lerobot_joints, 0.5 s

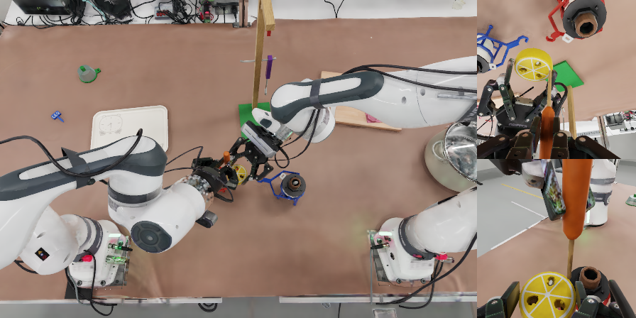R joints 8 14 49 -130 68 133 -128, 177 38 203, -54 64 -55, 76 65 1, 65. L joints -43 -31 -36 -153 41 153 95, 179 68 305, 63 -32 -71, 47 88 1, 15. Camera -92 24 1045, 36 1 -93, 0 -100 -1
{"right_j1.pos": 8.1, "right_j2.pos": 14.5, "right_j3.pos": 49.0, "right_j4.pos": -129.8, "right_j5.pos": 68.2, "right_j6.pos": 133.1, "right_j7.pos": -128.5, "right_grip.pos": 76, "left_j1.pos": -43.0, "left_j2.pos": -30.6, "left_j3.pos": -36.0, "left_j4.pos": -153.5, "left_j5.pos": 41.4, "left_j6.pos": 152.6, "left_j7.pos": 95.3, "left_grip.pos": 18}

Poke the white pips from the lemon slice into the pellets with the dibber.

{"right_j1.pos": 17.0, "right_j2.pos": 27.7, "right_j3.pos": 45.0, "right_j4.pos": -117.1, "right_j5.pos": 60.3, "right_j6.pos": 138.9, "right_j7.pos": -121.8, "right_grip.pos": 29, "left_j1.pos": -51.8, "left_j2.pos": -41.5, "left_j3.pos": -26.2, "left_j4.pos": -164.3, "left_j5.pos": 38.1, "left_j6.pos": 154.5, "left_j7.pos": 102.0, "left_grip.pos": 0}
